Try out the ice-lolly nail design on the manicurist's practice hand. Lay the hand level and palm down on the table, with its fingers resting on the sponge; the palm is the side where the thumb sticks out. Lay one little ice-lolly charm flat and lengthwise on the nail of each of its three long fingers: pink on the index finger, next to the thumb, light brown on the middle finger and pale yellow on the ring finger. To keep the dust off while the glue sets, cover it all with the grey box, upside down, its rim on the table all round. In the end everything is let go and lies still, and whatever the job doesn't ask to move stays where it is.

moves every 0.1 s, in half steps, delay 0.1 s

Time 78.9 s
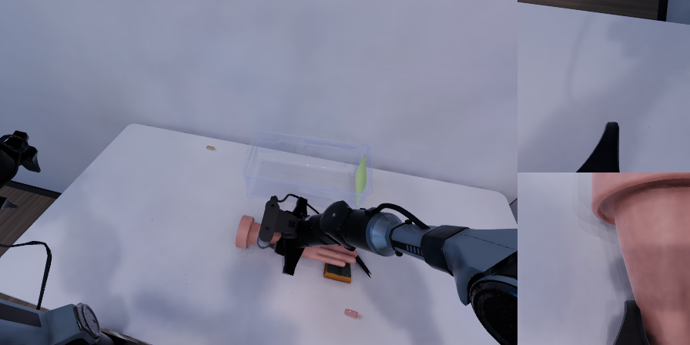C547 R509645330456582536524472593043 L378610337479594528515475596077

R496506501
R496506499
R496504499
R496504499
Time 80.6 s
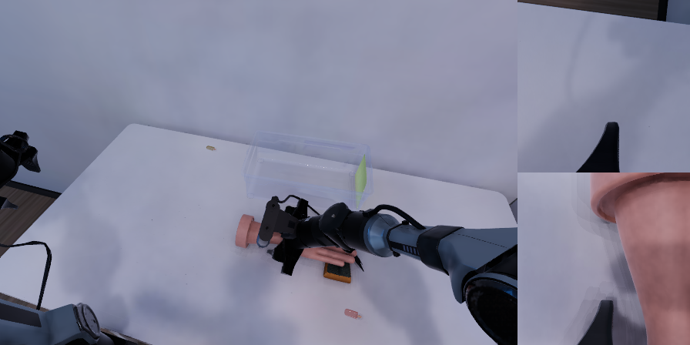C547 R509646330456582537526473593069 L378610337479594528515475596077

hold
hold
hold
hold
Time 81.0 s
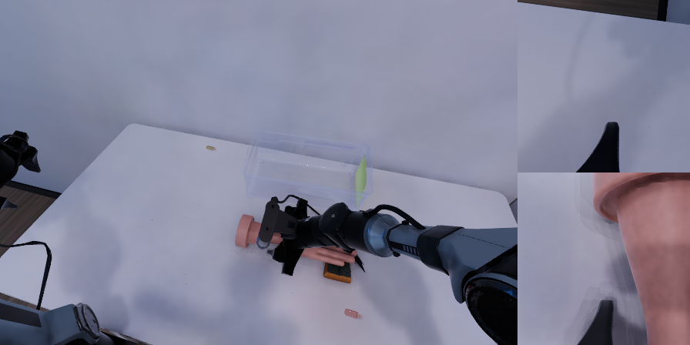C547 R509646330456582537525472593069 L378610337479594528515475596077

hold
hold
R503490497
R508484493
R519466486
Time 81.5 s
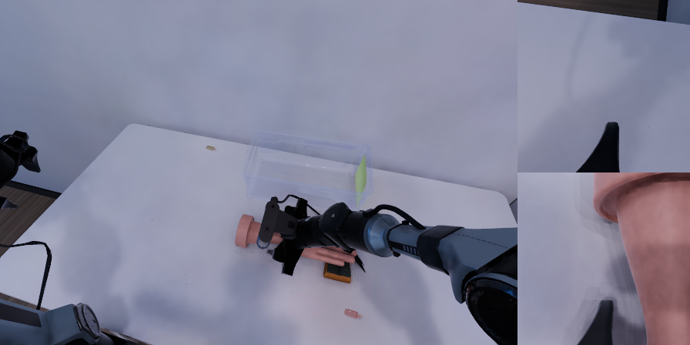C547 R509645330456582537525471593069 L378610337479594528515475596077

R527452478
R529436473
R531426470
R535428465495500497494
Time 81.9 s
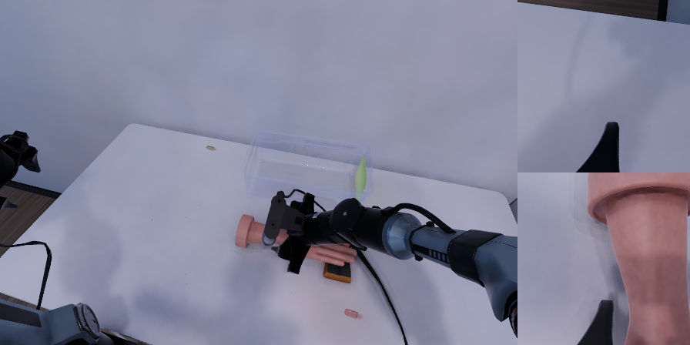C547 R512635328455581538525470592069 L378610337479594528515475596077

R541436461490500495494
R551470447484502488490
R562498436478504483492
R554514442481504485500
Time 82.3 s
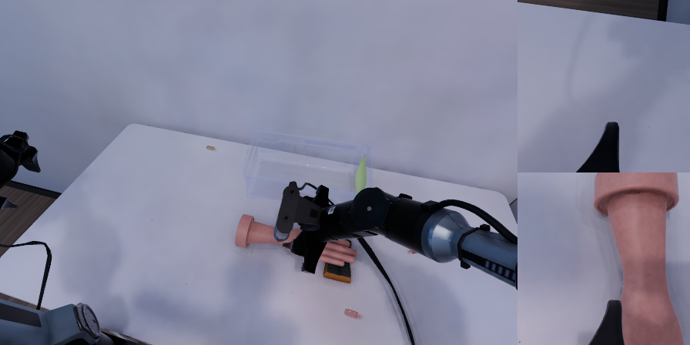C547 R517627322457583534525474593059 L378610337479594528515475596077

R556524444478504483493
R558528441478504483494
R562532434476506482500
R548524450483504486500
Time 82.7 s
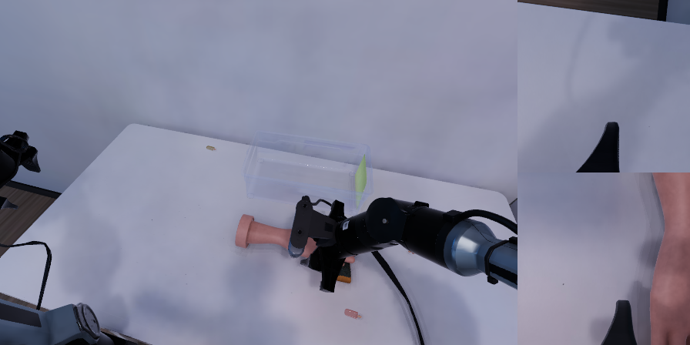C547 R526630311466591524525484596052 L378610337479594528515475596077

R550524450483504484494
R557524446482506482494
R564528435479506479495
R552522449483504484500
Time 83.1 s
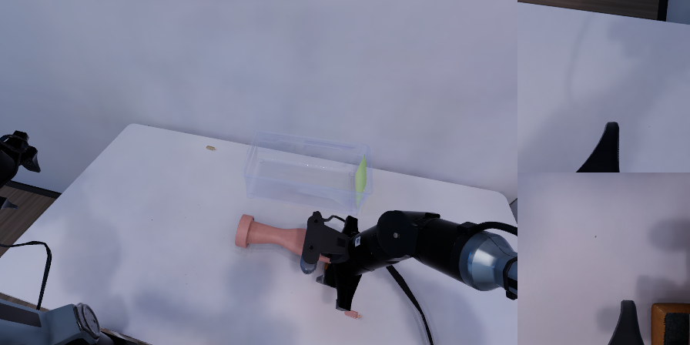C547 R534634303474595517526490596045 L378610337479594528515475596077

R550522450485504484500
R550524452487506483500
R550524452487506483500
R544522460488506487500
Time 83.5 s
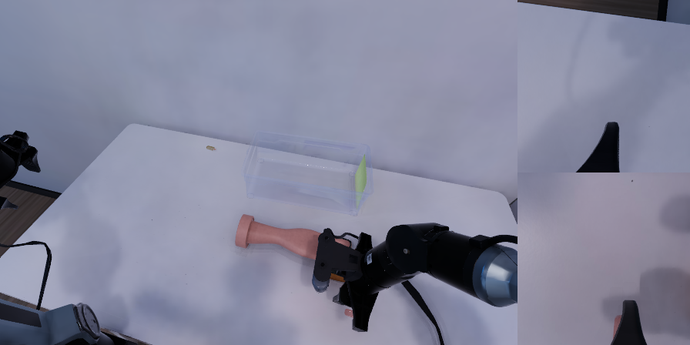C547 R540637296482598510528495596044 L378610337479594528515475596077

R535522469491504490500
R529524477493504492500
R523524481493502492500
R520522484496502493500
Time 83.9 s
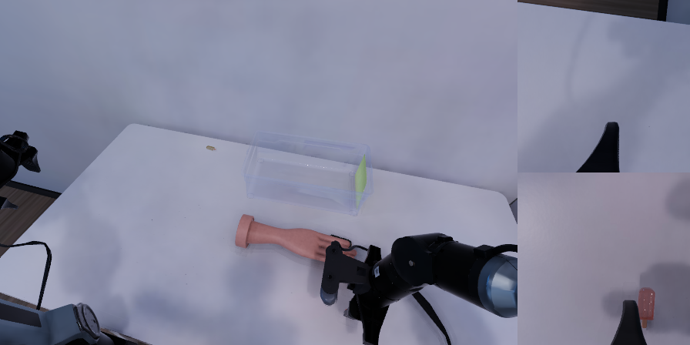C547 R544640292485599506529499596044 L378610337479594528515475596077

R519522488496502493500
R516520491496502495500
R514522492
R511524495
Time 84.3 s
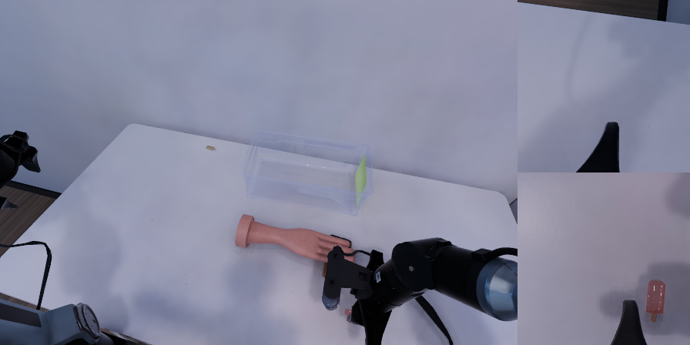C547 R545642290487599505530499595044 L378610337479594528515475596077

R511526495
R509520495
R509514495
R507510496
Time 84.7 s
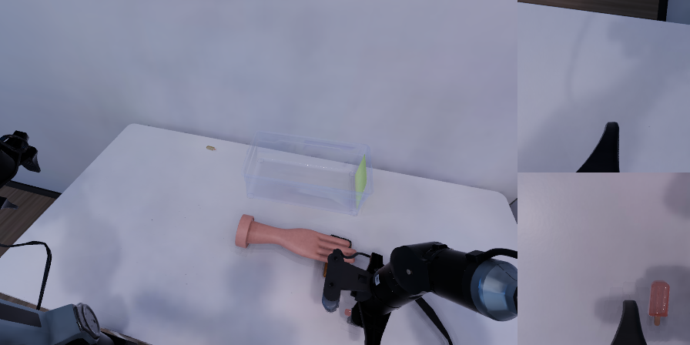C547 R546644290487599505530499595044 L378610337479594528515475596077

R509510495
R508510493
R508510493
R507508496
R504504499
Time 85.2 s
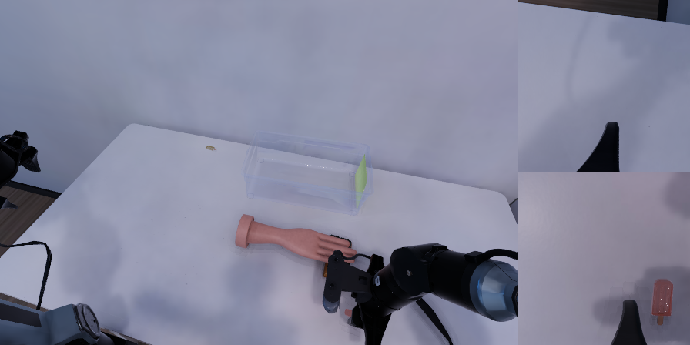C547 R546645290488599504531500595044 L378610337479594528515475596077

hold
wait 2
R501506502500500500494
R502512501500500500494
R502516501500502500488
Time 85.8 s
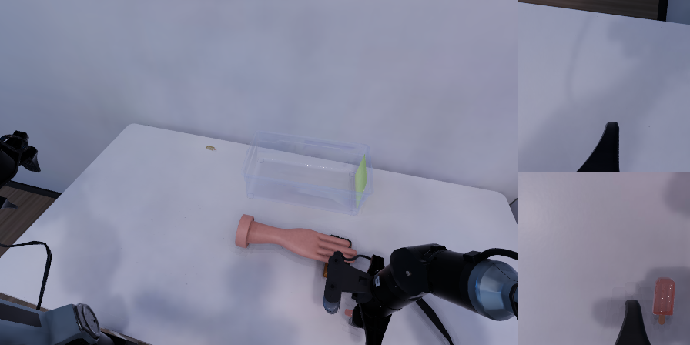C547 R547646290488599504530500595039 L378610337479594528515475596077

R502516501500502500489
R501514502500504500494
R501514502
R498516501
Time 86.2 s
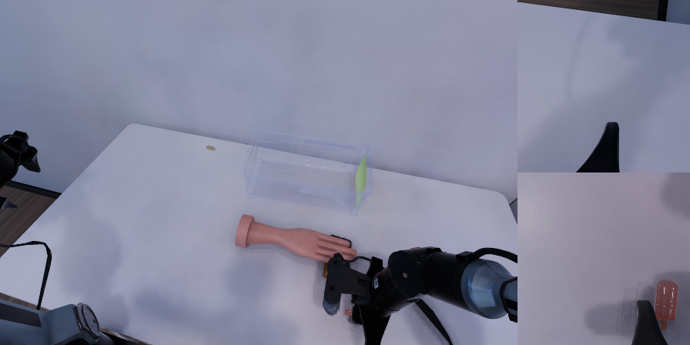C547 R547648290489599504531499595029 L378610337479594528515475596077

R498514501
R498514501
R498516501
R498512499
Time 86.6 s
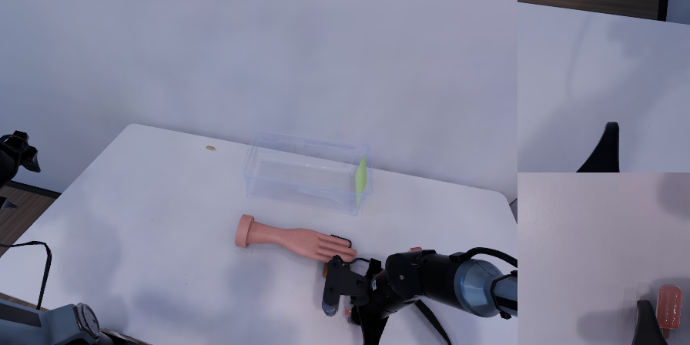C547 R548651291490599504531499595029 L378610337479594528515475596077

R498510499
R500500500500500500500
hold
R499500498
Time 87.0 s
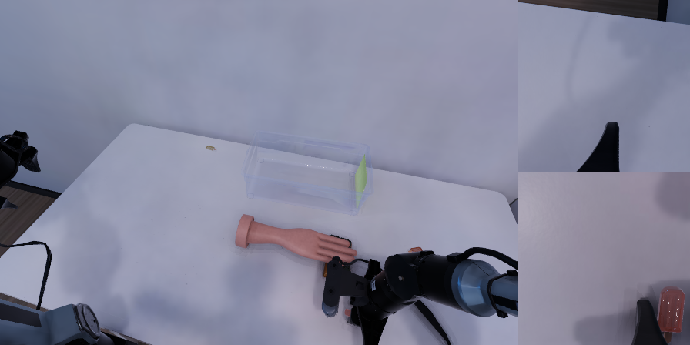C547 R548651291490599504530499595029 L378610337479594528515475596077

R499498498
R499496498
R499494498
R497492497
R497492497
R498490499
R498486501
R498488501500502500495
R498488499500502500495
R498490501501500502495
R496490501501500502495
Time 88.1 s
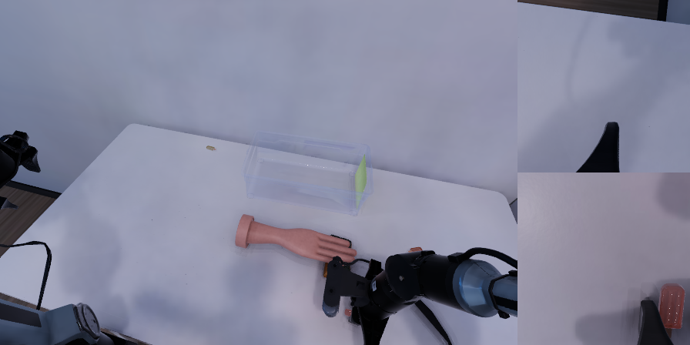C547 R548651290490599504531499595023 L378610337479594528515475596077

R496490501501500502495
R496490501501502502495
R496492501501502502495
R496496501501502502495
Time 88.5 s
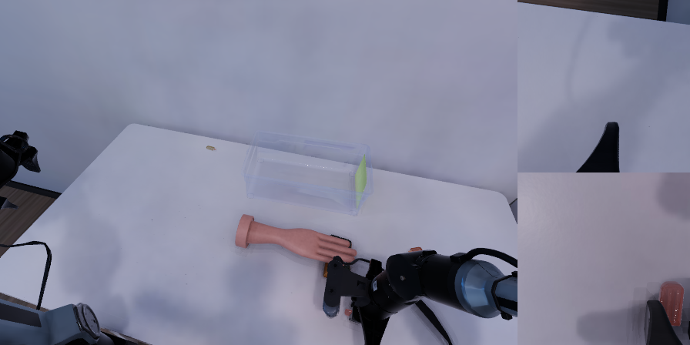C547 R548650290490599504530499595016 L378610337479594528515475596077

R497498503500500500495
R497498503500500500495
hold
hold
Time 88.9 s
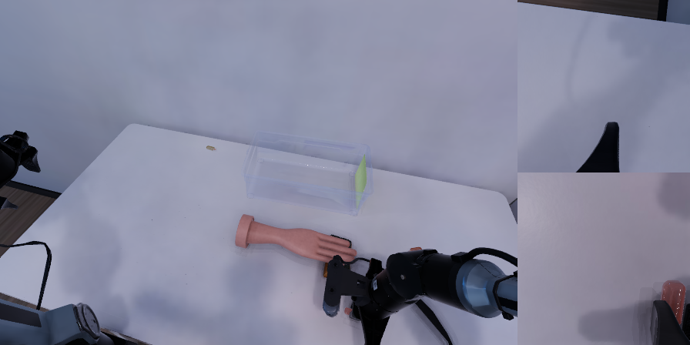C547 R548650290490599504530499595010 L378610337479594528515475596077

hold
hold
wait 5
R502500499500500500519
R500500500500500500519
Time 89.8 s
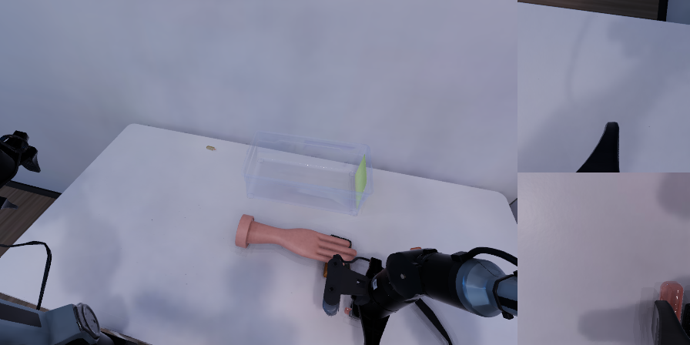C547 R548650291490599504530499595014 L378610337479594528515475596077

R500500500500500500510
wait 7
R500494500
R499488498
R498470499500500500513
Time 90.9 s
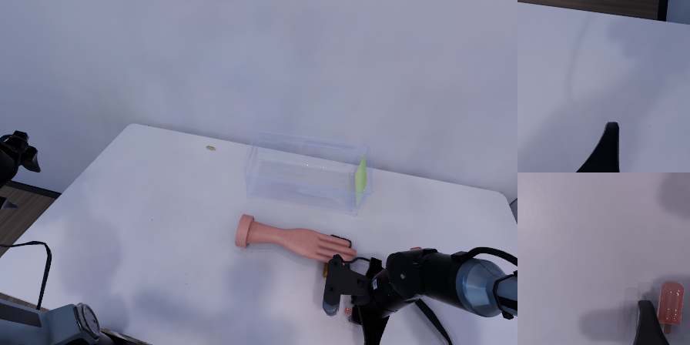C547 R548649290490599504531499595028 L378610337479594528515475596077

R496454501501500502513
R496450499501500502508
R495452497
R497474497
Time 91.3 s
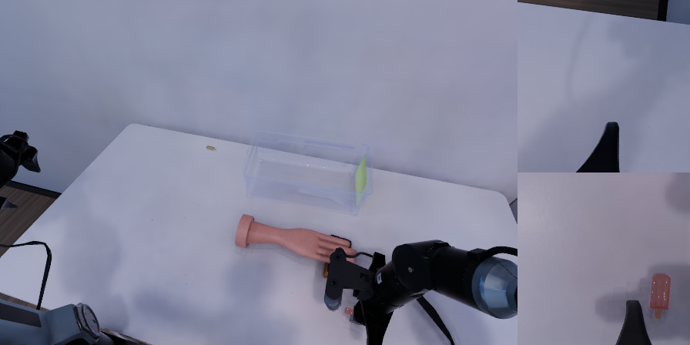C547 R547642291488599504532500595041 L378610337479594528515475596077

R497496497
R499506498
R500512500
R501518498
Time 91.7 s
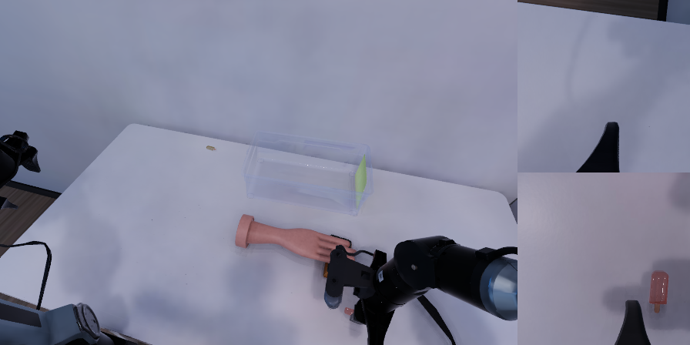C547 R546641290488599504532500595042 L378610337479594528515475596077

R501520498
R503516495
R503512495
R503510495
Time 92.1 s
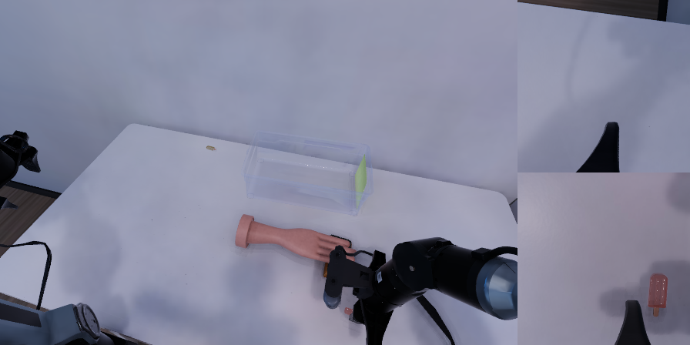C547 R546642291488599505532499595042 L378610337479594528515475596077

R503510495
R503510495
R503508495
R501506498
hold
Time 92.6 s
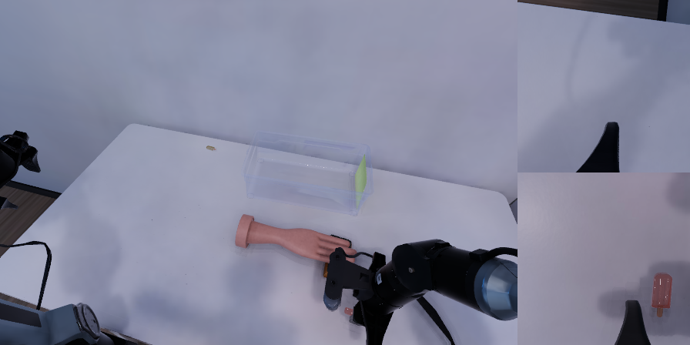C547 R547643290488599504532500595042 L378610337479594528515475596077

hold
hold
hold
R500504500500502500495
R501510502500502500495
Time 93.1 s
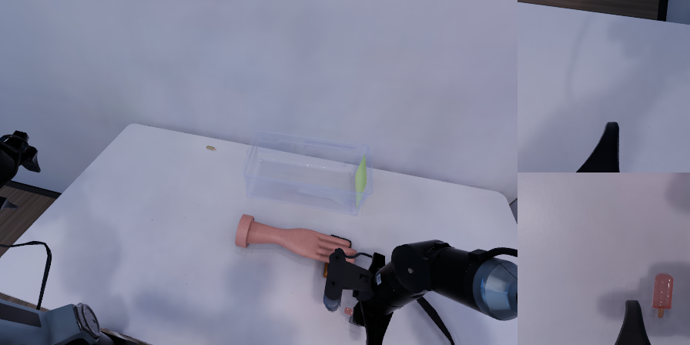C547 R547643290488599504531500595041 L378610337479594528515475596077

R501514502501502502495
R501516504501502502495
R503514503501500502495
R501514502501502502495
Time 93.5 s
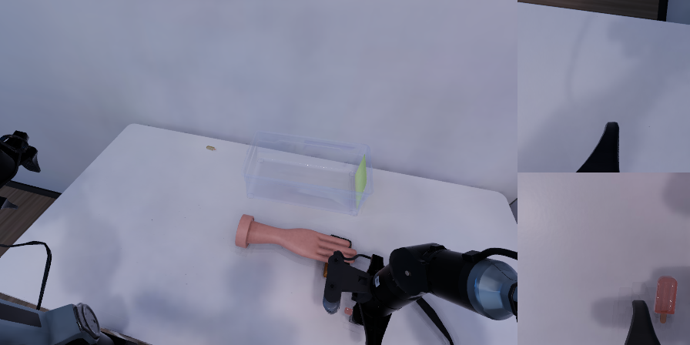C547 R547646290489599504530499596033 L378610337479594528515475596077

R499514502
R499512504
R499512502
R499514502
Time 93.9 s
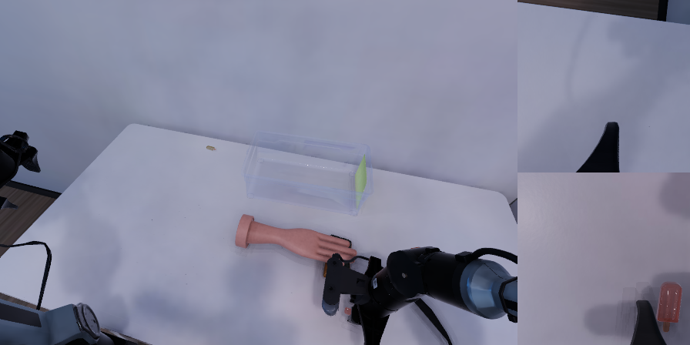C547 R547648290489599505529499596030 L378610337479594528515475596077

R501512502
R500512500
R500514500
R501514502
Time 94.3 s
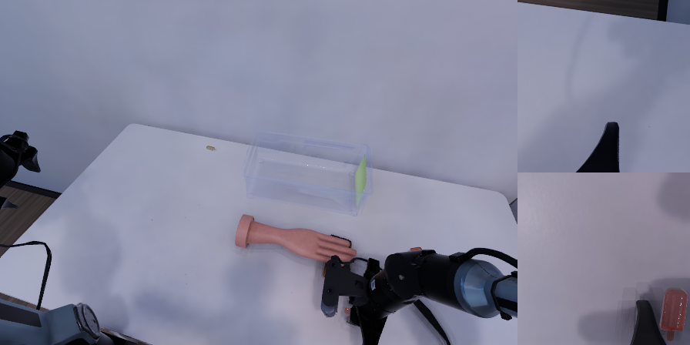C547 R547650290489599504529499596030 L378610337479594528515475596077

R501514502
R501512502
R500500500500500500500
hold
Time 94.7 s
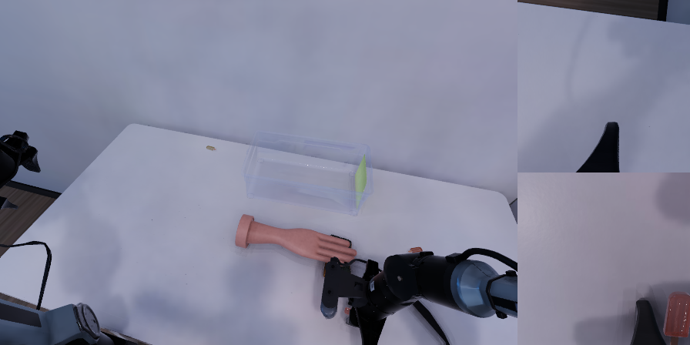C547 R547651290488599504529499596030 L378610337479594528515475596077

R500500500
R502498499
R502496499
R502494499
R502492499
R502492499
R502490499
R502488501
R502488501500502500495
R502490499500502500495
R501490502500502500495
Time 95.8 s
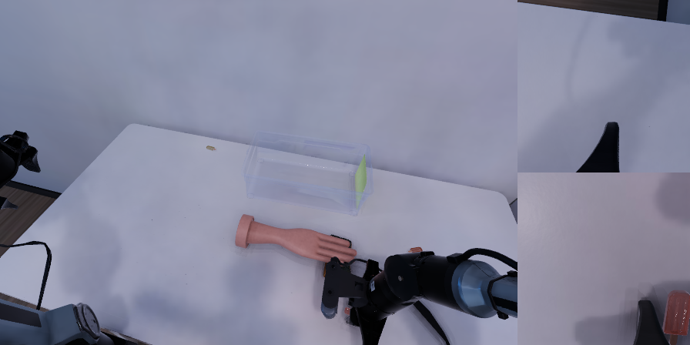C547 R547651290488599504528499596027 L378610337479594528515475596077

R501490502501504502495
R501490502501504502495
R499492502501502502495
R498496501500502500495
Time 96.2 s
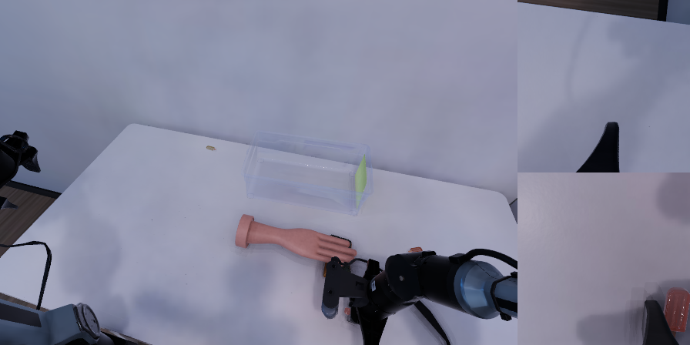C547 R547650290488599504528499596019 L378610337479594528515475596077

R499498502500502500495
R499498502500502500495
R499498504502500499495
R499498504
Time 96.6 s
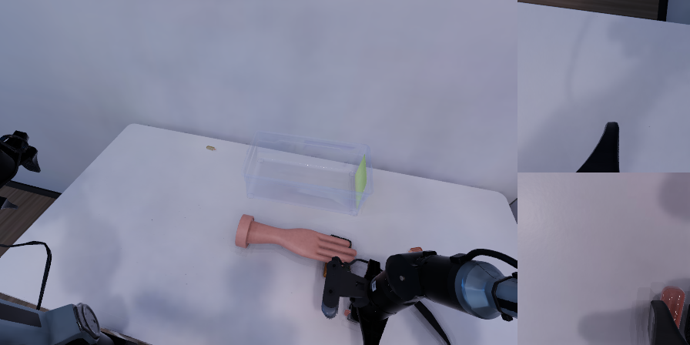C547 R547650290488599504530500595013 L378610337479594528515475596077

hold
hold
hold
hold
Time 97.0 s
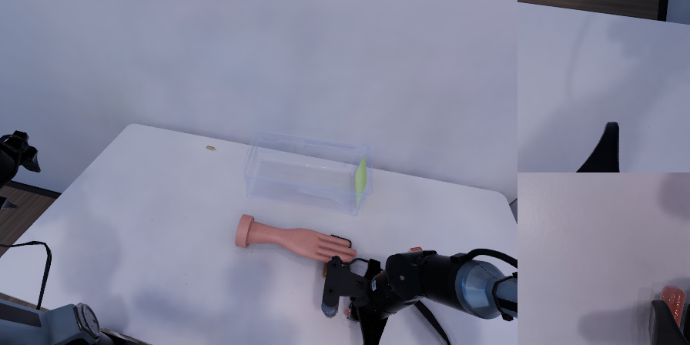C547 R547650290489599505530499595013 L378610337479594528515475596077

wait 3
R500494500
R499488498
R499474502
R499462502
R498456521
R497454538496498501500
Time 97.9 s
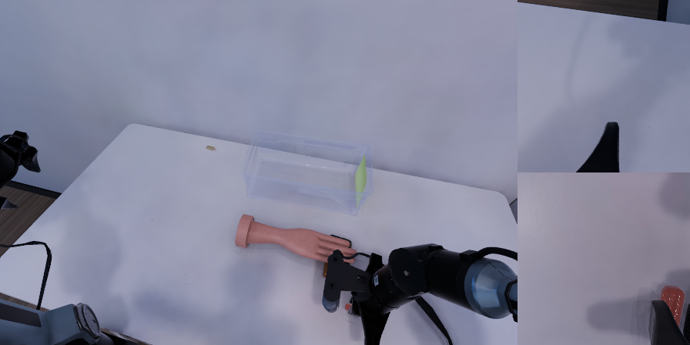C547 R546644292488599506530498596013 L378610337479594528515475596077

R499460559
R500470571
R503482568
R507486567
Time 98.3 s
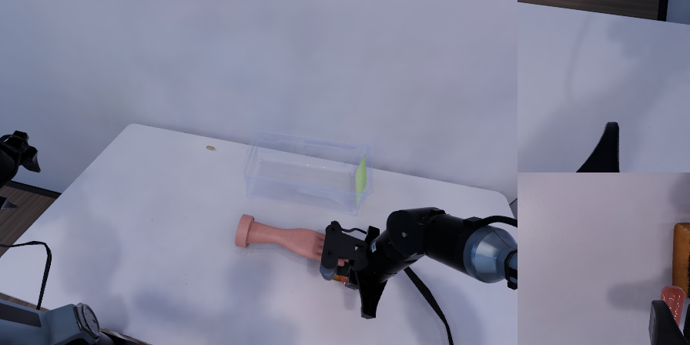C547 R545637305487599507530497595013 L378610337479594528515475596077

R510486570496496499500
R512488569496496499500
R511496545496496499500
R510502535495496497500
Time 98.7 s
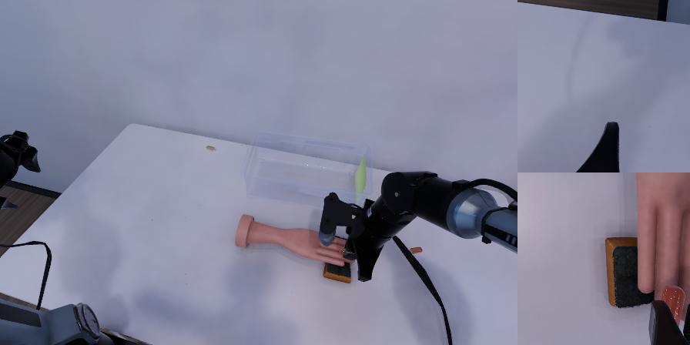C547 R546633317487599507529497596013 L378610337479594528515475596077

R512506532495496497500
R512506534496498499500
R513506530
R510508518
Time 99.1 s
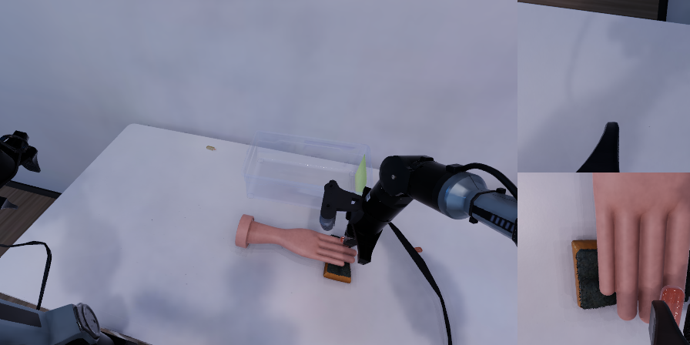C547 R548633323487599507529497596013 L378610337479594528515475596077

R505514511496498499500
R504520507496496499500
R506524507
R507524508
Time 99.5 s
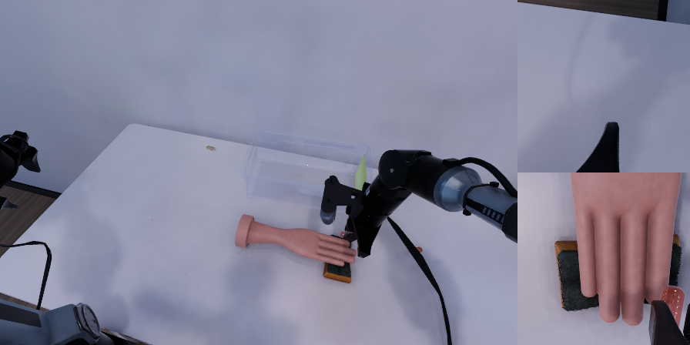C547 R548634325487599506528498596013 L378610337479594528515475596077

R506524505
R503524503
R502518499
R502516499
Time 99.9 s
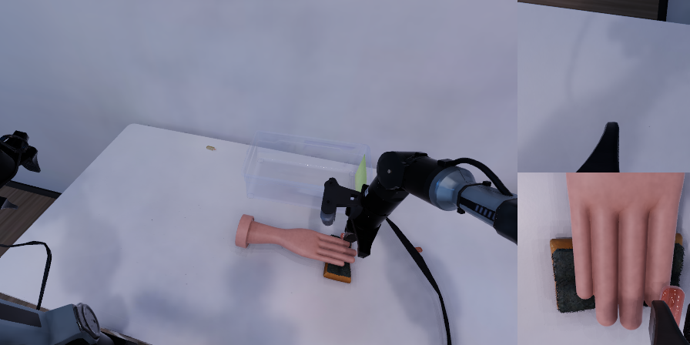C547 R549636326488599505528499596013 L378610337479594528515475596077

R502512499
R502512499
R502512499
R502512499
R502510499
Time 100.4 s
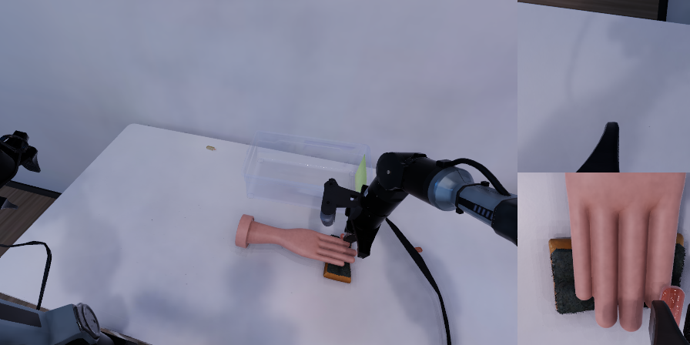C547 R549637326488599504527499596013 L378610337479594528515475596077

R502506499
hold
hold
hold
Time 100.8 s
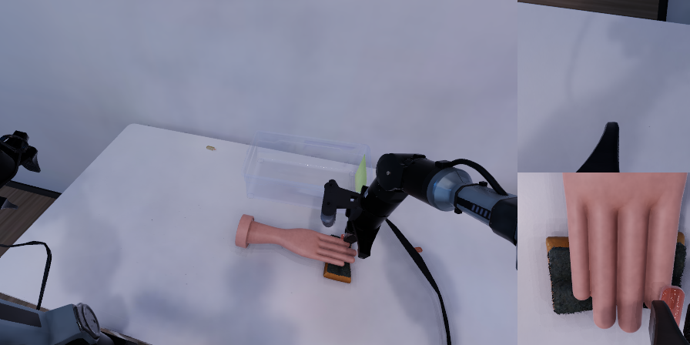C547 R549637326488599504527499596013 L378610337479594528515475596077

hold
R497508497
R495512497
R495512497
R495512497
R495512497
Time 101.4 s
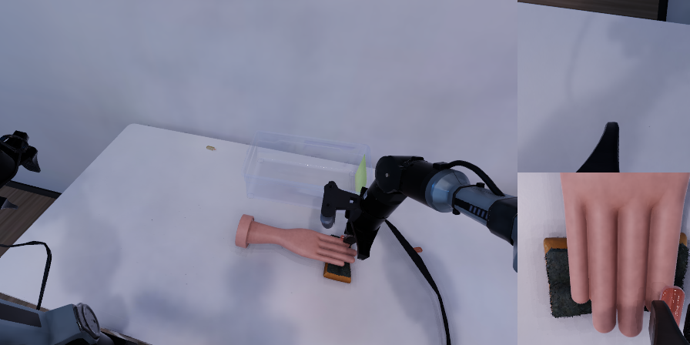C547 R549639326488599504527499596013 L378610337479594528515475596077

R495512497
R497510497
R497506497
R497504497
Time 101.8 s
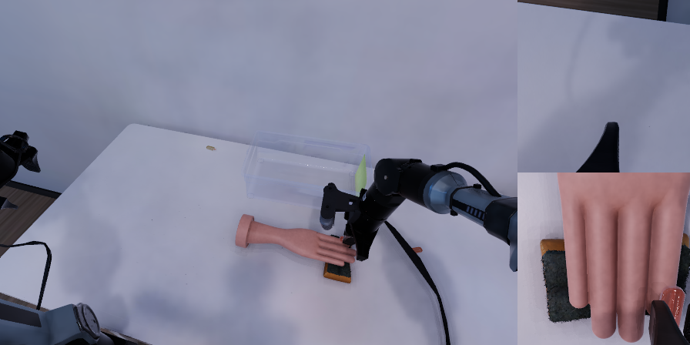C547 R549640326488599505527499596013 L378610337479594528515475596077

R494504495
R494504495
R497504497
R497502497
R499502496
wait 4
R500500500498500499507
R500500500498500499507
hold
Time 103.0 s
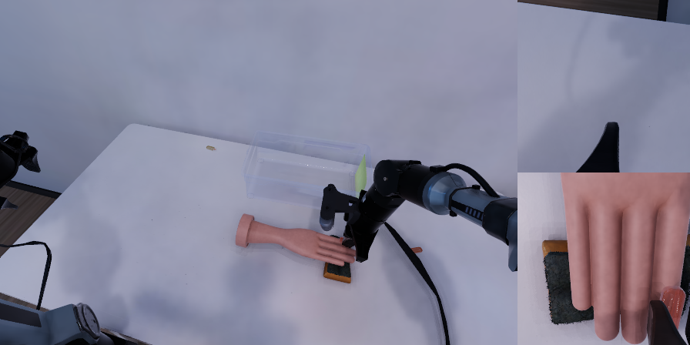C547 R549642326488599504527500596018 L378610337479594528515475596077

R499494504
R499492504
R499494504
R499496504
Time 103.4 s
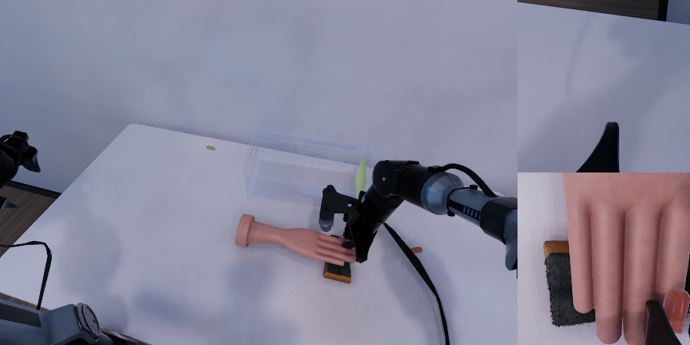C547 R549641326488599503527500596019 L378610337479594528515475596077

R501496504
hold
hold
hold
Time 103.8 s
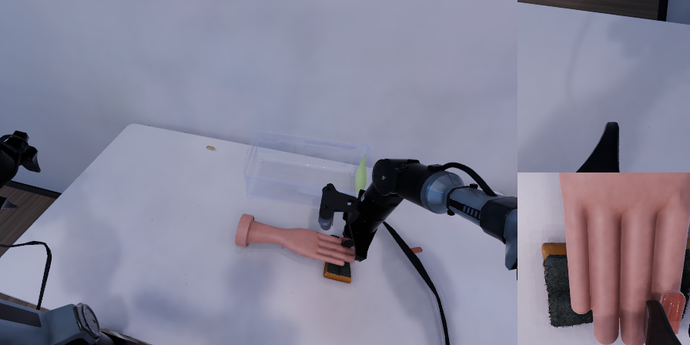C547 R549641326488599504528500596019 L378610337479594528515475596077

hold
R500496500 L502500514502502499494
R500492500 L505500530502504499494
R500482500 L511500557504504499488
R502470499 L517502578506506498490
R504468501 L517502572506506498494
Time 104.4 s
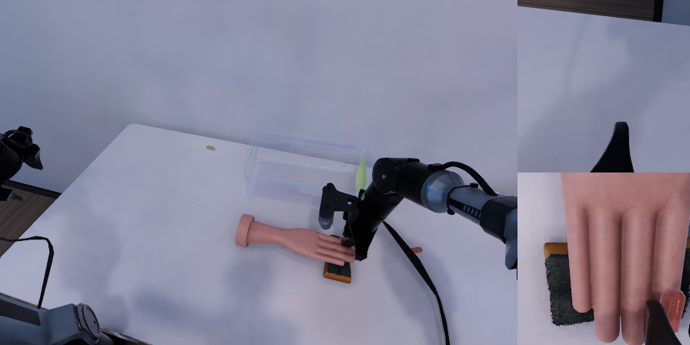C547 R549640326488599503528501596019 L380610344481594529517474595063

R515460502504502499500 L518504574508506500491
R528456502506506498500 L521504579508506500492
R536452502506508498500 L527504590508506500500
R532464503506506498500 L519502565506504500500
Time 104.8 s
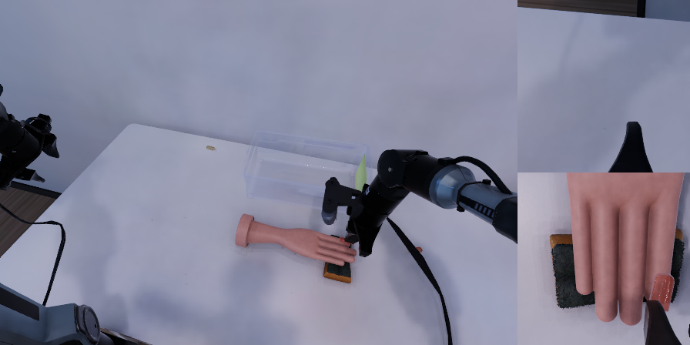C547 R551634326488599504529499596019 L383611356483593532520471594054

R546466499508510498500 L523504562506504500494
R562464498510514497500 L528506567508504498494
R579460493512518497500 L536508581508506498495
R559474495508514498500 L528506560506506500500
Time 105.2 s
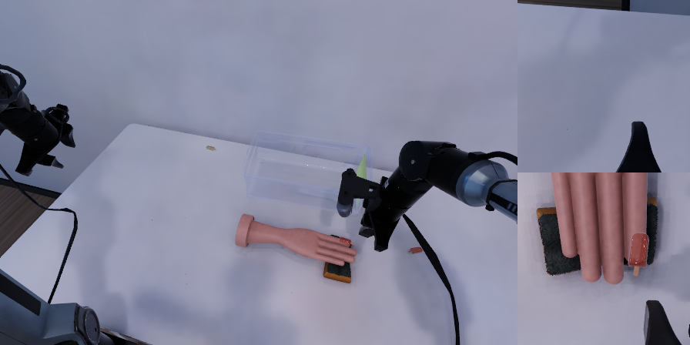C547 R559628326490599509535495593019 L387612366485592535522468592048

R560476491510514497500 L532506557506504500492
R569474486509516495500 L537508562508504498493
R578470483513518494500 L544510572508506498500
R566476489511516495500 L535508556506506498500
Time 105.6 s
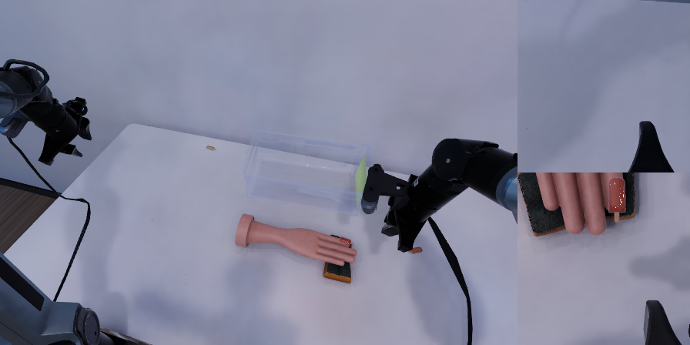C547 R568624324492599513542492590019 L392614374487592537523466591040

R564476485511516495500 L539508555508506498494
R569474480511518495500 L545510560508504498494
R579470472513520494500 L554512570510506497495
R563478479511516495500 L545508553508504498500
